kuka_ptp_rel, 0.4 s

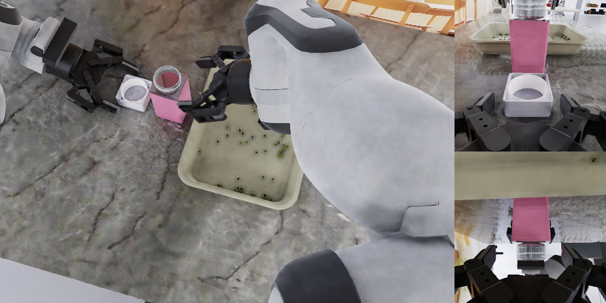R joints 23 35 4 -107 86 133 2, 557 204 120, 0 84 -54, -100 1 0, 85. L joints 33 59 0 -84 -51 89 104, 554 352 18, 0 -93 -37, -100 0 1, 85. Camera 173 3 871, 35 12 -93, 33 -95 0

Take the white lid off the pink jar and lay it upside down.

R: PTP_REL {A1 -1.29, A2 -4.81, A3 -0.85, A4 -2.95, A5 -2.51, A6 -1.88, A7 2.24}
R: GRIP(85.0)
L: PTP_REL {A1 2.36, A2 -2.76, A3 0.41, A4 2.21, A5 1.59, A6 -4.64, A7 -2.56}
L: GRIP(85.0)
